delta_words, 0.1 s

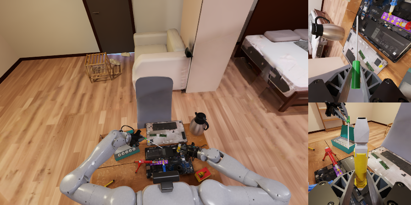R 152 1029 439, -77 46 44, 50 2 87, 18. L -116 1000 517, 64 68 36, -50 72 -48, 14. Camera 1251, -3 75 66, 100 3 0

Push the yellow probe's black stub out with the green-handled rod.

R left 23 up 3 away 12 tipaway 1 ccw 2 tipright 1 close 18 L left 17 down 7 away 4 tipnear 2 ccw 3 close 14
